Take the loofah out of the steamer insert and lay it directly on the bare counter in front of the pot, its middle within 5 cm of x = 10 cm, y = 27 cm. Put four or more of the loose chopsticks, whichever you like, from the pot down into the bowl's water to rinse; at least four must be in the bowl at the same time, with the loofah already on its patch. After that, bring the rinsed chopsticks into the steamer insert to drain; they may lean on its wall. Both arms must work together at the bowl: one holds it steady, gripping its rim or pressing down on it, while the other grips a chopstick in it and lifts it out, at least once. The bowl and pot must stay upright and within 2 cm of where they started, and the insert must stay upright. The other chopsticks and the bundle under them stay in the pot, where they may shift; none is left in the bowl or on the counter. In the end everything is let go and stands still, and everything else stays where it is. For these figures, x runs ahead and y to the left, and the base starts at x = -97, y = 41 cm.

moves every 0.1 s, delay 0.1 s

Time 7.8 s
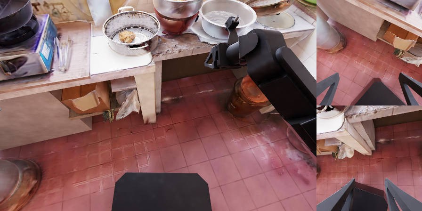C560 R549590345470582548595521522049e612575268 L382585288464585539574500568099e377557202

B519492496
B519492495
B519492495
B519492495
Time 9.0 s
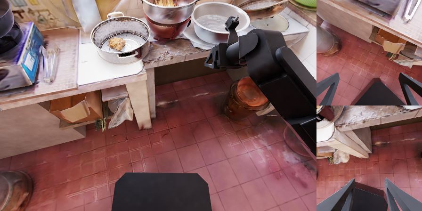C560 R548592346471582549595521522049e611576269 L381586290464585539574500567099e376559204

B519492496
B519492496
B520492495
B520492495
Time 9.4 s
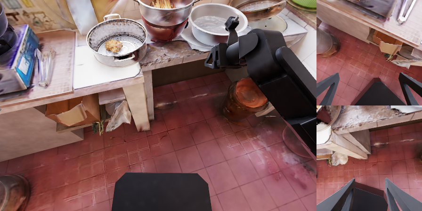C559 R547591347470582548595521523049e612576271 L381586288463585539573500568099e378558202

B520492495
B520492495
B519492496
B519492496
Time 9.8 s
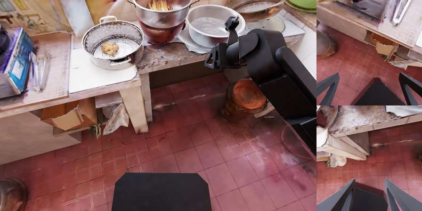C560 R547590347471582549595521522049e610574269 L380584290464585539574500567099e375556204

B519492495
B519492495
B519492495
B519492495
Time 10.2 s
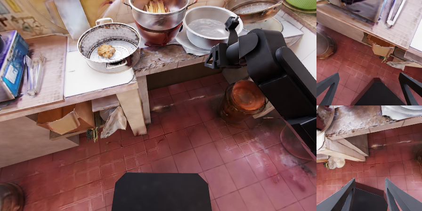C560 R553590348470582549595521522049e616575270 L386585291464585539574500567099e381557205

B519493496
B520493496
B520493496
B520492495
